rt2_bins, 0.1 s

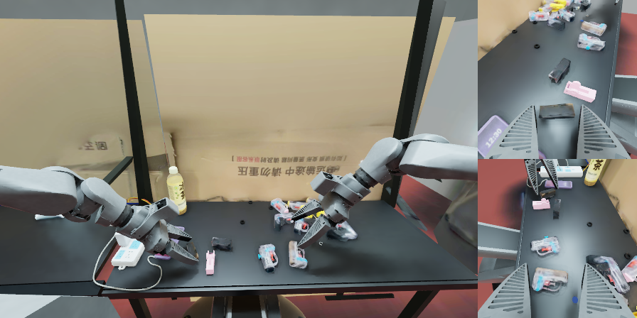R 204 -166 103, 4 57 -82, 100 -6 0, 99. L 181 184 39, 24 -54 -81, -91 -41 0, 83. Base. Camera -243 26 589, 89 0 -46, 1 -100 1

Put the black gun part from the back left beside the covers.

0 128 128 128 128 128 128 42 128 129 139 128 128 128 76 128 128 128
